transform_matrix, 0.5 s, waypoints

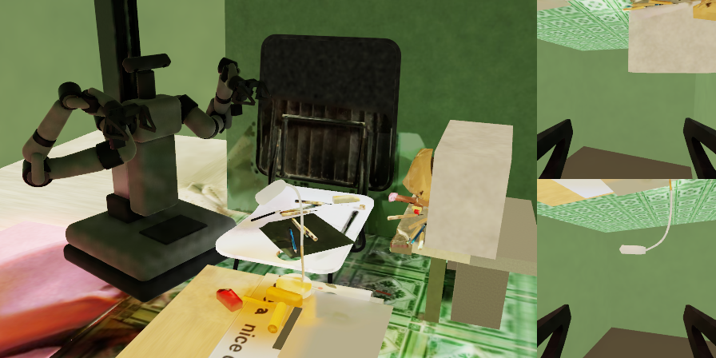R 324 -264 382, 93 0 -38, 2 100 5, 89. L 325 256 388, 93 0 -36, -1 100 -2, 89. Base. Camera 1535 -1169 781, -60 72 -34, 77 64 0
right matrix: -0.378 0.018 0.926 0.324 0.057 0.998 0.004 -0.264 -0.924 0.055 -0.378 0.382; gripper: 0.089
left matrix: -0.361 -0.005 0.933 0.325 -0.021 1.000 -0.003 0.256 -0.932 -0.020 -0.361 0.388; gripper: 0.089
base: 0.000 0.000 0.000

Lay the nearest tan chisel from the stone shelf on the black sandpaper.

left matrix: -0.361 -0.005 0.933 0.325 -0.021 1.000 -0.003 0.256 -0.932 -0.021 -0.361 0.387
base: 0.024 0.004 -0.034
